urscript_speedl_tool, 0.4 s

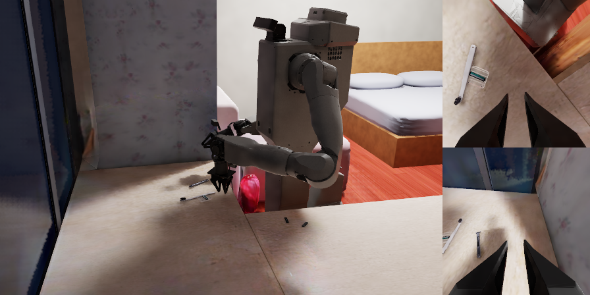R -84 732 2045, -89 33 -32, -34 -1 94, 29. L 5 800 1658, 5 100 8, 85 0 -53, 29. Camera 876, 0 34 94, 100 0 0

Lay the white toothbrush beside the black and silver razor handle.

speedl(in_tool([0.000, 0.000, 0.000, 0.00, 0.00, 0.00]), a=5) # right
rq_move(169) # right
speedl(in_tool([-0.028, -0.111, 0.002, -0.04, 0.00, 0.32]), a=5) # left
rq_move(169) # left
